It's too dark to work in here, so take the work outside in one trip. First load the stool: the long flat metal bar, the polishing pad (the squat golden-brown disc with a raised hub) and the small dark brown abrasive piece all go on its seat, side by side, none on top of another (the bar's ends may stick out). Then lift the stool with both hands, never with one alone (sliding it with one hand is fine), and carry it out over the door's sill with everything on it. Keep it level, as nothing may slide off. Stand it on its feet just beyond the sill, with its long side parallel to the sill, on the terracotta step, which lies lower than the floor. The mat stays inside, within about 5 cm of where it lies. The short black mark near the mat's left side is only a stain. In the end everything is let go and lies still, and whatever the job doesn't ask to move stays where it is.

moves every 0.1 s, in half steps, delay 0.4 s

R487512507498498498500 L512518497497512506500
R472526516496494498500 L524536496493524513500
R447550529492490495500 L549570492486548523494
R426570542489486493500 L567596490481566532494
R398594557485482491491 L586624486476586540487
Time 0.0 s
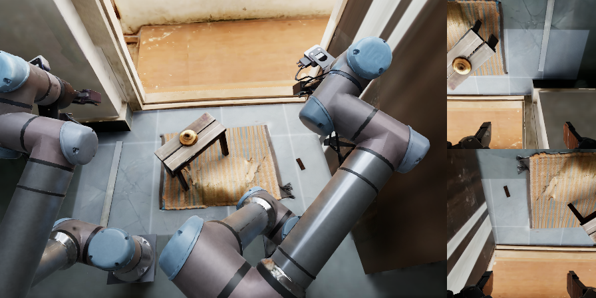C561 R565658388500587549400503494087 L394659378496588548400499493088

R377614569481478488491 L600644483474600544487
R359630578479474486484 L606654481472610546483
R346640583479470486484 L608658480472614544485
R338646586477468486484 L608656480472614540482
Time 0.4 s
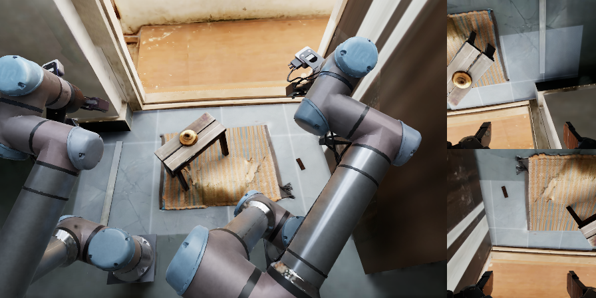C561 R558664391500589545401505490087 L400668377496590543402489514084

R336650588477468488485 L608654482473614538484
R334652588477468488483 L606652481473612534481
R336650586477468488484 L606652481473612530484
R336648588477468490483 L606652479474614526481
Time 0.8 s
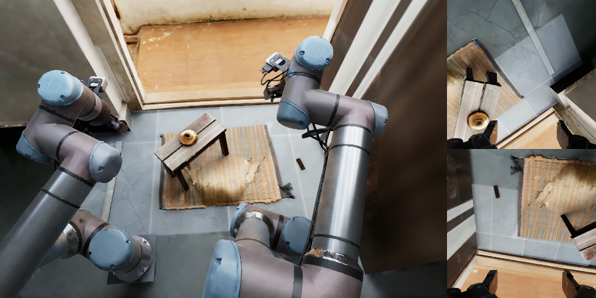C561 R542679401500593537403509478073 L413686375497594534422476558069

R338648586477468490485 L604652479474614524484
R338646586477468492483 L604652479474614520481
R338646586479468492485 L604650479474616518484
R338646588478466494483 L604650479474616516481
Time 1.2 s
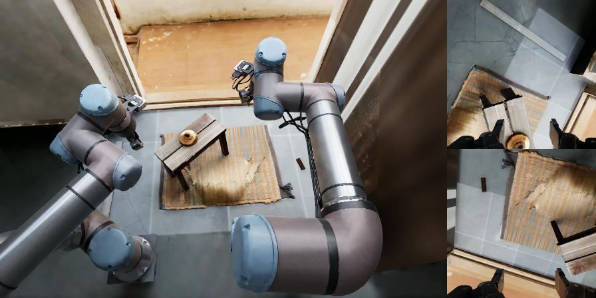C561 R522697412500596528407510464057 L426704373497597525460476589053

R338648588478466494484 L604650479475616514484
R340648588476466494483 L602646481475612510482
R340648586476466496485 L598644481475610506484
R344644582478468496483 L586626484478596504483
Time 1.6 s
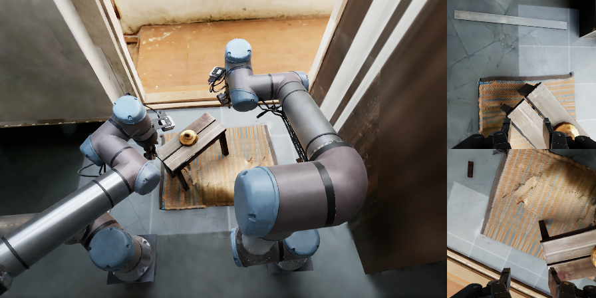C561 R503715422500598518413509451042 L439722371498599515508485599037

R348640579478468498485 L576610485482584500486
R369622569482472498486 L553578489486560499487
R388604558484476499487 L535550491492538499490
R420574541488484499490 L514524495496518500494
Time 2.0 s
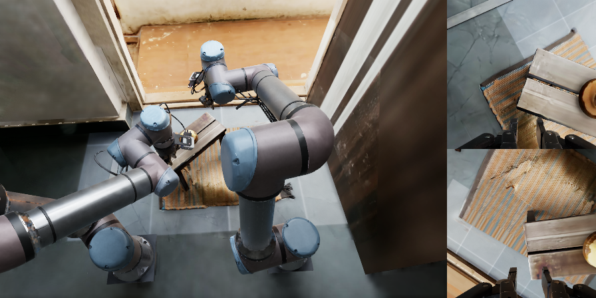C561 R484732433500600509421506438027 L451740369499600505553496585021

R448548525492490499492 L502504498500502500500
R477522512496496500495 L496496500
R496504502 L496494500
R504498498 L496496500
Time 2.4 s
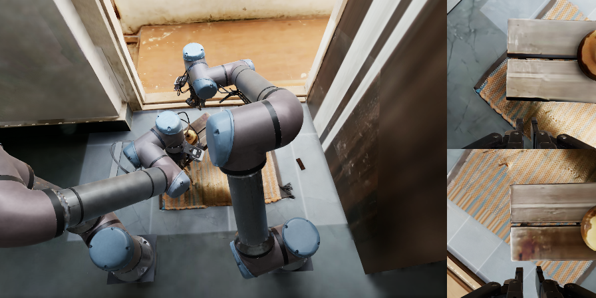C561 R470745440500600502428502431015 L457748367500600500570500571010

R504496496
R504496496
R504494498
hold
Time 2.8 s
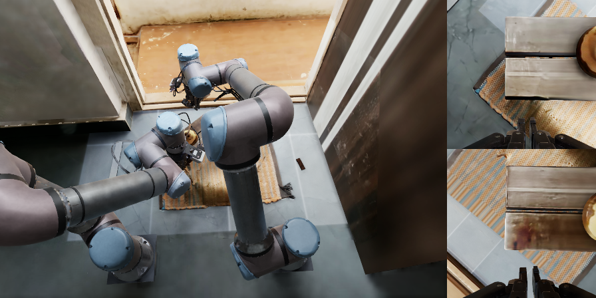C561 R466749442501600500430500428009 L457748367500600500570500571008

hold
hold
hold
hold
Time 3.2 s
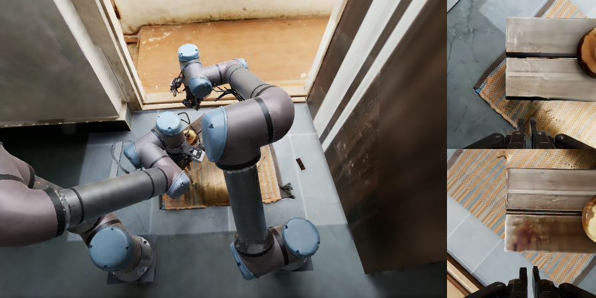C561 R466748442501600500430500429008 L457748367500600500570500571008

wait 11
R500514502 L502514502
R500530504 L501526506
R500552504 L501550506
R500570502 L500568504
R506582499500502500500 L495580508500502500500
R511590493500504500500 L489588509
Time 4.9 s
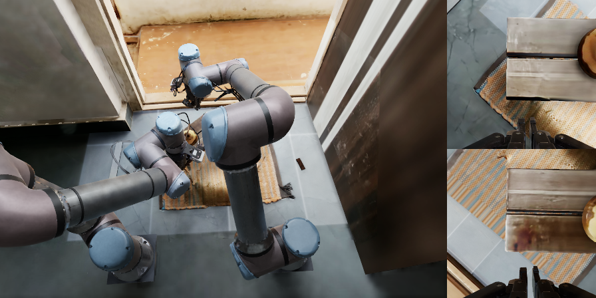C561 R466749442501600500430500428008 L456748367500600500570500571008

R528570482500512500500 L468570523500512500500
R545550474500520500500 L449548536500520500500
R554526477500536500500 L432526540500536500500
R560510483500548500500 L422510541500548500500
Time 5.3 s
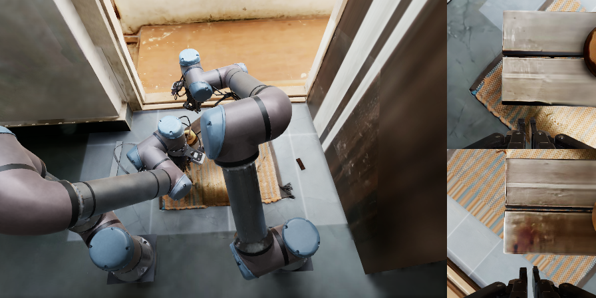C561 R466757442501600500430500429008 L456757368500600500570500571008

R562496485502558500500 L417502547500558500500
R564496484500566500500 L417498555500564500500
R562496479500566500500 L418498561500566500500
R560496477500566500500 L422500565500566500500
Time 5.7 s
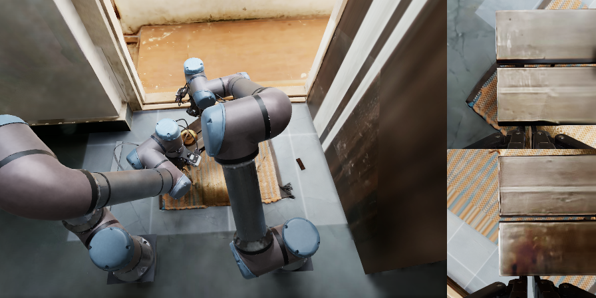C561 R471763440501600500423500436008 L450762372500600500577500564008

R554496477500560500500 L432500562500560500500
R548496476500554500500 L443500559500554500500
R536496481500542500500 L458500546500540500500
R528496484502530500500 L471500536500530500500
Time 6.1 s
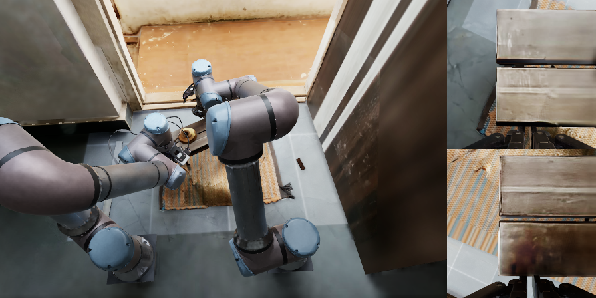C561 R479763438501600500409500459008 L440762379500600500591500541008

R517496491502518500500 L482500520500516500500
R509496495502508500500 L493500511500508500500
R504496498 L498500504
R502496500
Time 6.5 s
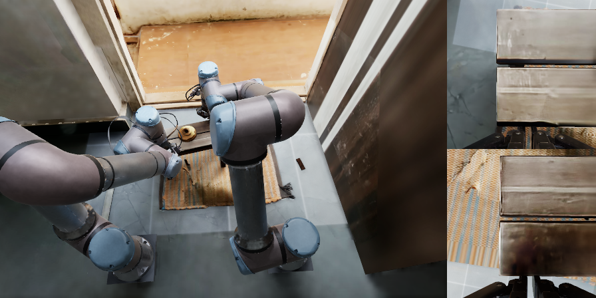C561 R484763435501600499402501479008 L433762385500600500598500521008

R501496510 L503500490
R498496522 L504500480
R498496522 L504500480
R500500518 L505500484
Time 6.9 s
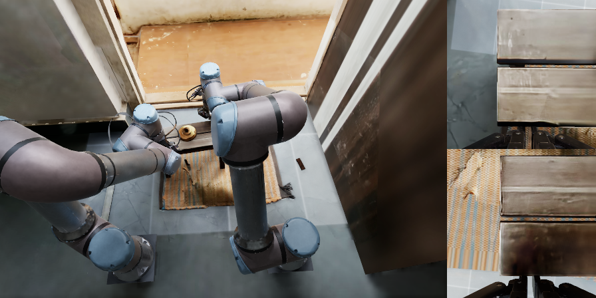C561 R484763435501600500402501482008 L432762386500600500598500518008

R501500510 L503500490
R501500506 L503500494
hold
hold
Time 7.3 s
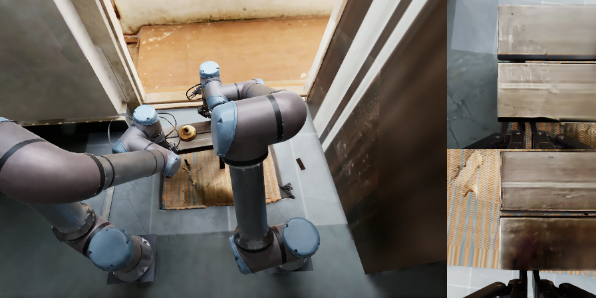C561 R484763437501600500402501482008 L433762384500600500598500518008

hold
hold
hold
hold
